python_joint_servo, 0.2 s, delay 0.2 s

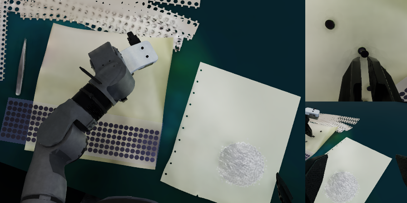R joints 22 -20 -68 -36 32 43 74, 166 -275 175, 88 40 -26, 40 -92 -6, 82. L joints -75 16 -51 43 5 71 -64, 344 63 20, 6 -11 -99, -82 -57 2, 8. Camera 103 -18 960, 21 2 -98, 8 -100 0
right.servo_j([0.389, -0.353, -1.183, -0.621, 0.552, 0.752, 1.289])
right.gripper.move(0.082)
left.servo_j([-1.316, 0.281, -0.897, 0.759, 0.092, 1.238, -1.116])
left.gripper.move(0.008)

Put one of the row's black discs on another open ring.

left.servo_j([-1.324, 0.281, -0.899, 0.756, 0.097, 1.236, -1.114])
left.gripper.move(0.000)
